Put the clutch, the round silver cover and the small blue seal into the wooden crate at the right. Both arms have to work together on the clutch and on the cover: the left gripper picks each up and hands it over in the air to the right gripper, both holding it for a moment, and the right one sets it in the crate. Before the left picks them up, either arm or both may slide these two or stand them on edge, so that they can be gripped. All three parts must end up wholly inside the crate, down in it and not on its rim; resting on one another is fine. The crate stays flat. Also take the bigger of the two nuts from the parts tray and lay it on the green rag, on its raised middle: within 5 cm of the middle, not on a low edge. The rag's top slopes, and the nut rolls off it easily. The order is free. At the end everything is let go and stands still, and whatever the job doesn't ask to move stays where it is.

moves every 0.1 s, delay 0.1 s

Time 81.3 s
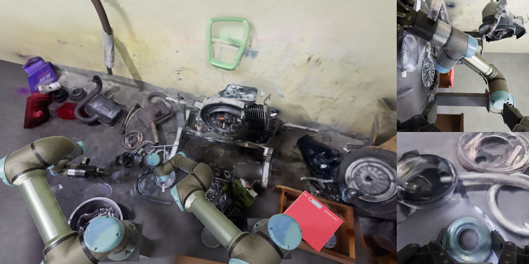C559 R400888419459584536565500576064 L368823369600500493500400500088

R499475502
R499462502
R499454502
R499453502
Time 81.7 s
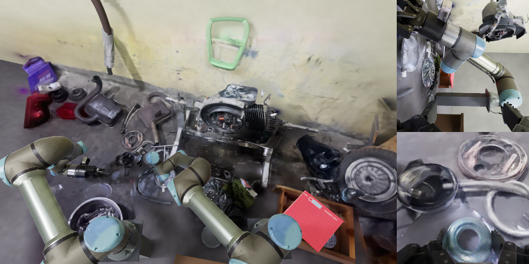C559 R401879419459584536565500576064 L368823369600500493500400500088

R498458502
R499475502
R499487501
R499498501
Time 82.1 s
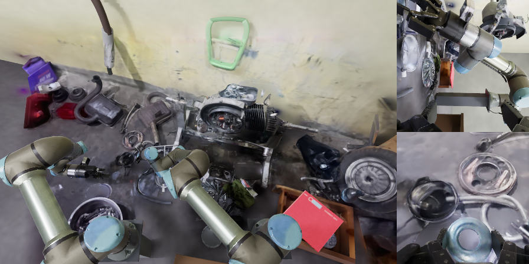C559 R400867419459584536565500576064 L368823369600500493500400500088

hold
R499498501
hold
hold
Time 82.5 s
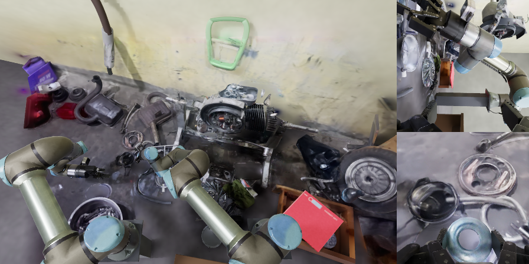C559 R400867419459584536565499576064 L368823369600500493500400500088

R499498501
R499498501
R501499501
R507501499500503501490
R516504496500506501490
R526506493500509501490
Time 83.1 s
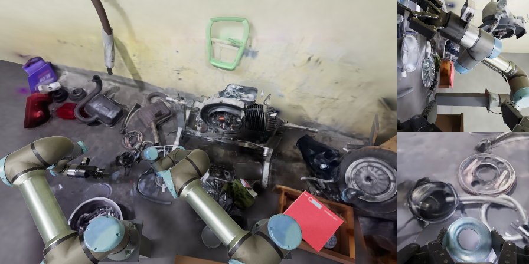C559 R401867419459584537566500575064 L368823369600500493500400500088

R535506490500511502490
R543505487500514502490
R551504482500516503490
R557500478501518503490
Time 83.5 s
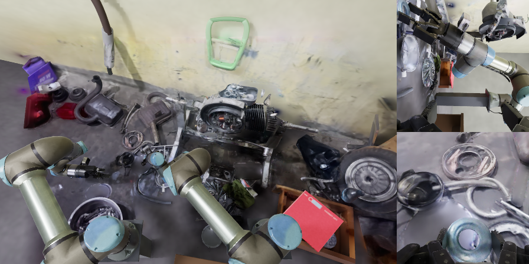C559 R414869415463583542577502564064 L368823369600500493500400500088

R563496473501519505490
R568490469501520505490
R572483464501521506490
R575475460502522506490
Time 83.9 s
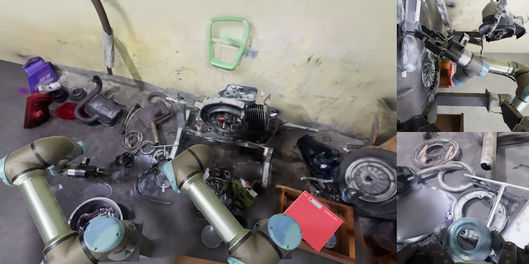C559 R437867406469580551589506544064 L368823369600500493500400500088

R576468457503523507490
R577461455503523507490
R576454454503522507490
R573448453503521507490
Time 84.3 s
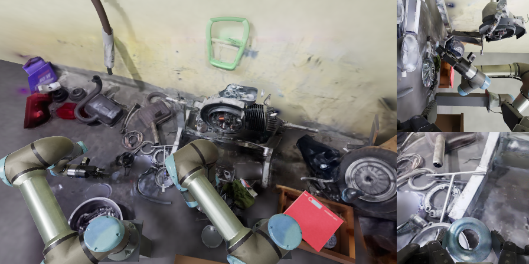C559 R465855391479576561598513518064 L368823369600500493500400500088

R569444454503520507490
R565442456504520508490
R560440459504519508490
R553442462504517507490
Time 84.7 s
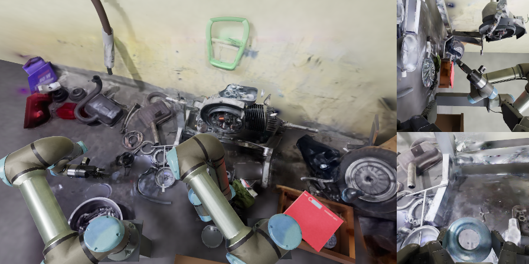C559 R490835376488572568597522494064 L368823369600500493500400500088

R547445466503514506490
R539451472503512505490
R532459478503510505490
R522469484502508503490
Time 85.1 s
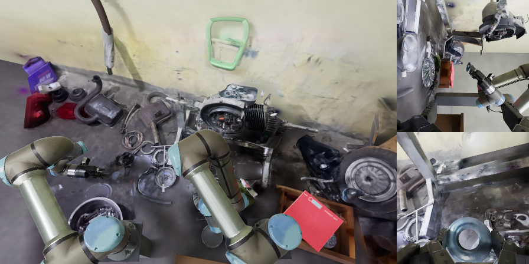C559 R507816364495569573593530478064 L368823369600500493500400500088

R514482490501505502490
R506492495
R502498498
hold
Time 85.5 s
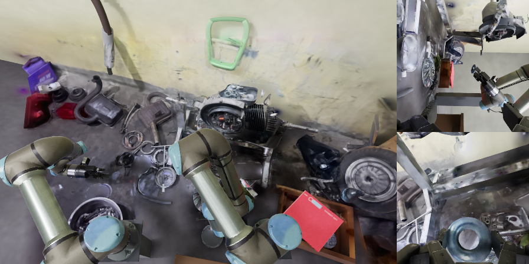C559 R511809361497567574590533473064 L368823369600500493500400500088

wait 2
R503501501
R510504505499503500490
R520507511498507500490
R531511517496512500490
R542513521495516501490
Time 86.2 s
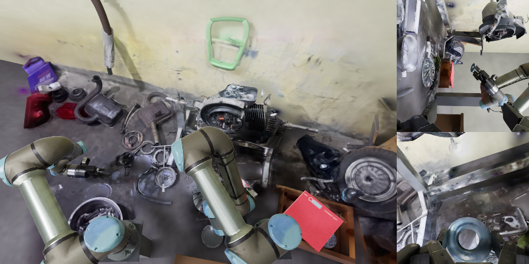C559 R516810364501568573589533468064 L368823369600500493500400500088

R552515524495519502490
R562517525495523502490
R572521523494526502490
R581523519493529503490
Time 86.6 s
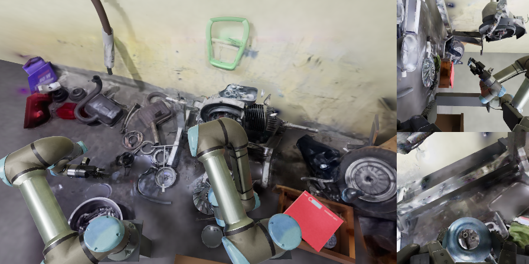C559 R535816373517573566577531445064 L368823369600500493500400500088

R588523514493531504490
R594524506493533505490
R598524497493535506490
R600524487493536506490
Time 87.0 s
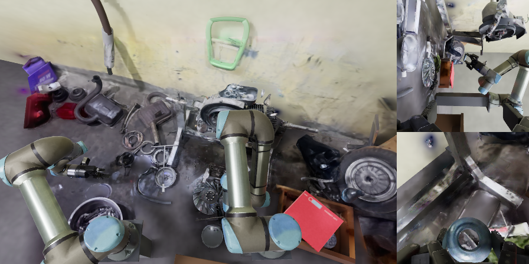C559 R566824378536580548548528417064 L368823369600500493500400500088

R599525477493538507490
R597525468494538507490
R594524458495539508490
R588523449496539507490
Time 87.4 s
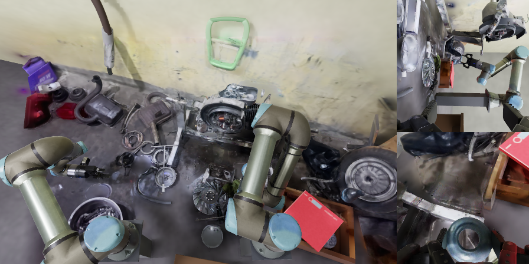C559 R602833370546586521503522403064 L368823369600500493500400500088

R579523440496539508490
R570522435496539508490
R561522431497537509490
R552519431498536508490
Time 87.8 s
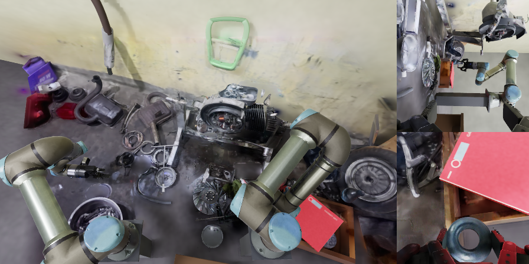C559 R631841350541591494455515412064 L368823369600500493500400500088

R543517431499534507490
R533516432498533507490
R526514436499530506490
R519513442499527506490
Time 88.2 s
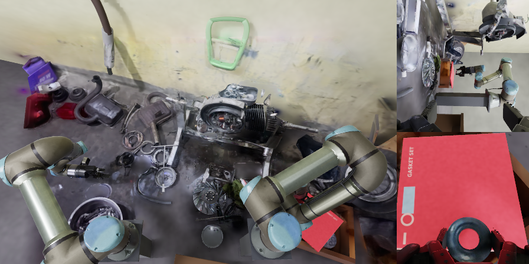C559 R647847326526594477421507439064 L368823369600500493500400500088

R514510449500523505490
R508509457500520505490
R505506465500516503490
R504505475500512502490
